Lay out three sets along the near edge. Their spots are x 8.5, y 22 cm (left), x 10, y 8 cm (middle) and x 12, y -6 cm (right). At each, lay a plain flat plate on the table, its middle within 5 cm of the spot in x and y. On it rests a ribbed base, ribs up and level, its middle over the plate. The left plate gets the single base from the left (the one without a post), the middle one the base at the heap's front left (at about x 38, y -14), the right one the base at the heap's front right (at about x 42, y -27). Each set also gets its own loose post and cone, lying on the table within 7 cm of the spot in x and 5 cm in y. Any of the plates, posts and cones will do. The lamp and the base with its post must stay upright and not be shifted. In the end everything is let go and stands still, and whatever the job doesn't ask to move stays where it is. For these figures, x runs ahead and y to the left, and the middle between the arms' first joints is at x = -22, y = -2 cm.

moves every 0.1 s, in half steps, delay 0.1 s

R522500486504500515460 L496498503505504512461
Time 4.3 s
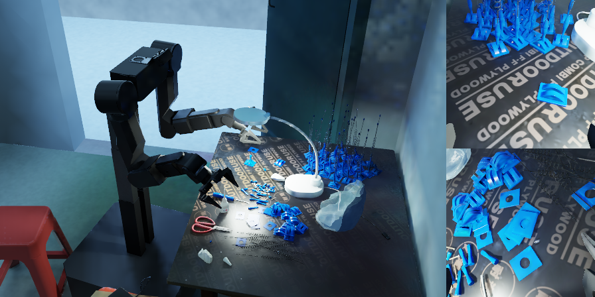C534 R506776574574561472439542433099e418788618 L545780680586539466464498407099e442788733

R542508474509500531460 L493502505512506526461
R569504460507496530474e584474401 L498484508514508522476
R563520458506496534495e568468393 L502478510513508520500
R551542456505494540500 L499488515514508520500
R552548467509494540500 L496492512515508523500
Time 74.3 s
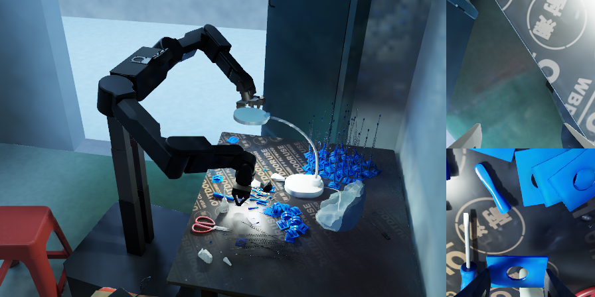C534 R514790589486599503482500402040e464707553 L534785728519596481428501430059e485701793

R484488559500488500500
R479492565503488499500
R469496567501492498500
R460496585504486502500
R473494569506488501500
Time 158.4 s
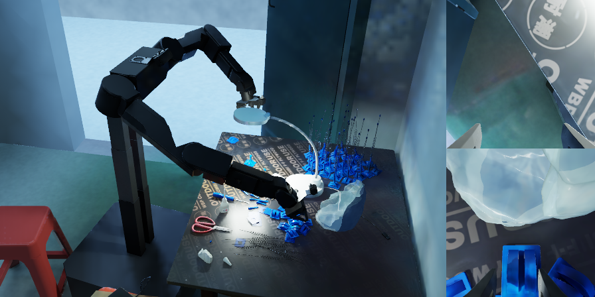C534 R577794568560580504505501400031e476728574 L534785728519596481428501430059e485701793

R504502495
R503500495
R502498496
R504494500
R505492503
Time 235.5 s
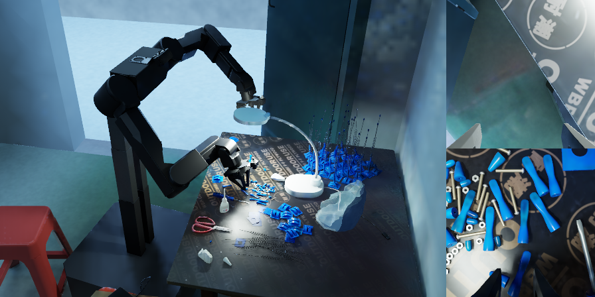C534 R524794610542588476450500414023e460750572 L534785728519596481428501430060e485701793

R495514487
R494516490
R495518488
R496520489
R496520489e482524505
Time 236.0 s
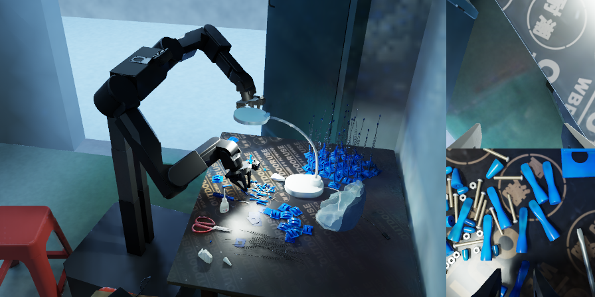C534 R525796609542587475449500414023e458752572 L534785728519596481428501430060e485701793

R496518494e483524507
R495518497
R496512503
R497508501
R497508501
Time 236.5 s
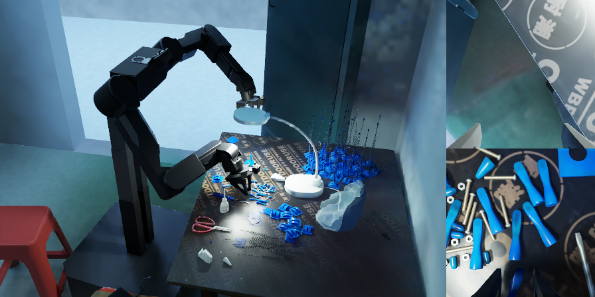C534 R525798607541588475449500414023e456755573 L534785728519596481428501430060e485701793

R496508503
R496506503
R496506503
R496506503
R496504503
hold
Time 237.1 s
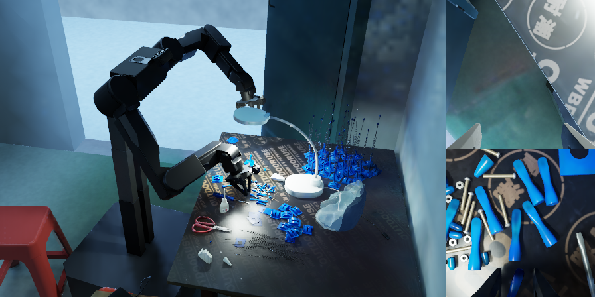C534 R525799608541588475449500414023e456755573 L534785728519596481428501430060e485701793

hold
hold
R500500500500500500476
R500500500500500500476
R500500500500500500490
R500500500500500500494
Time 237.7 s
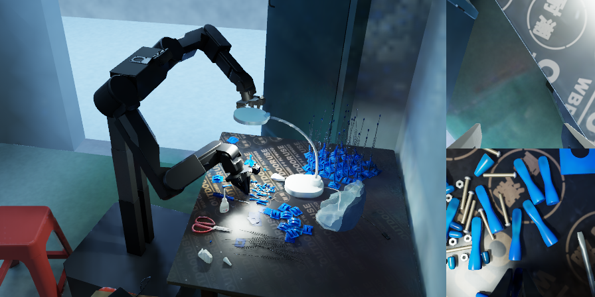C534 R525799608541588475449500414007e456755573 L534785728519596481428501430060e485701793

R498500499500500500494
R500502500500500500494
R500500500
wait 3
R500498500
R498496499
R500490500
R500488500
R504482497
R501480498
R501470498
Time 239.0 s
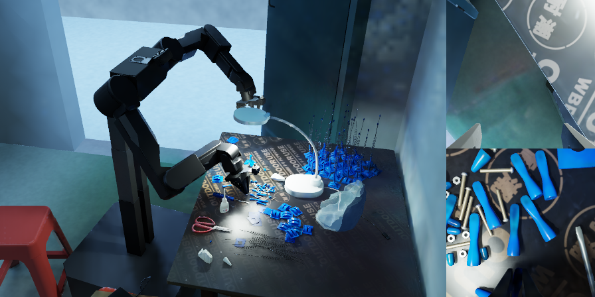C534 R523799608538589476447500415007e457754573 L534785728519596481428501430060e485701793

R504460495
R500460522496486494494
R490470548496476494494
R479480561497474496494
R484482564496474498494
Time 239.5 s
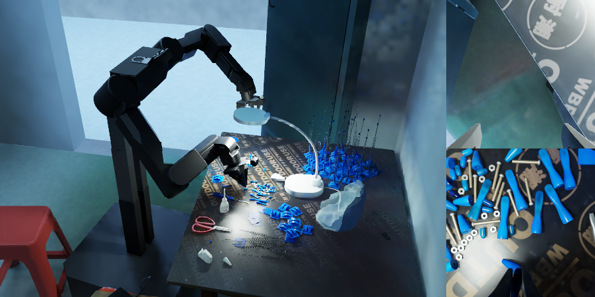C534 R521794616541589480457500410007e461751573 L534785728519596481428501430060e485701793

R496478572497472496494
R500478578500472496494
R497482579500470496494
R497484574500472496494
R498486572500474496494
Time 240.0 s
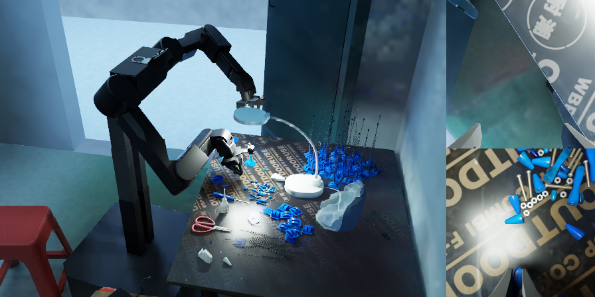C534 R519792633544589490477500403007e466750579 L534785728519596481428501430060e485701793

R500486576499472497494
R500490576499472497494e532486536
R502490572499474497494
R504488569497474496494
R505492572497474496494
